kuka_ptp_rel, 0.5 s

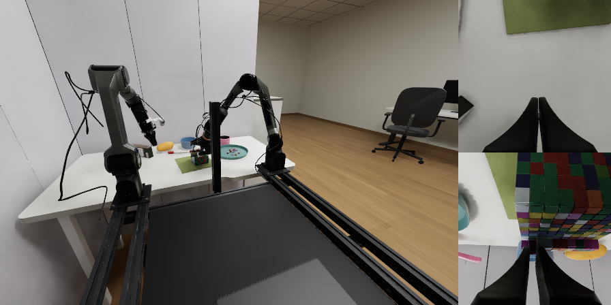R joints 61 110 -49 -88 38 -50, 301 -32 84, 71 8 -70, -12 99 0, 6. L joints -4 102 -66 -16 61 89, 315 217 136, -1 -25 -97, -100 -5 3, 0. Camera -613 165 442, 85 -34 -39, -37 -93 0

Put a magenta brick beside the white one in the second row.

R: PTP_REL {A1 0.00, A2 -0.02, A3 0.13, A4 -0.60, A5 -0.06, A6 0.31}
R: GRIP(21.2)
